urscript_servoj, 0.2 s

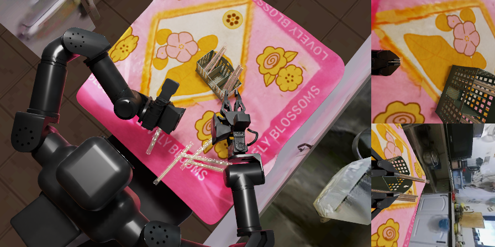R joints -48 -59 72 -109 -72 0 -4, 547 -89 204, 70 69 -19, 69 -72 -10, 27. L joints -96 32 -123 -134 146 -34 78, 378 69 101, 44 11 -89, 22 -98 -1, 0. Camera 196 -193 1473, 12 12 -99, 68 -74 0
servoj([-0.8447, -1.0212, 1.2494, -1.9001, -1.2652, 0.0054, -0.0740]) # right
rq_move(189) # right
servoj([-1.6745, 0.5604, -2.1535, -2.3423, 2.5488, -0.5852, 1.3565]) # left
rq_move(255) # left

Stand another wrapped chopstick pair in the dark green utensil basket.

servoj([-0.8289, -1.1012, 1.2524, -1.9814, -1.2769, 0.0071, -0.1152]) # right
rq_move(167) # right
servoj([-1.6731, 0.5623, -2.1500, -2.3371, 2.5586, -0.5774, 1.3503]) # left
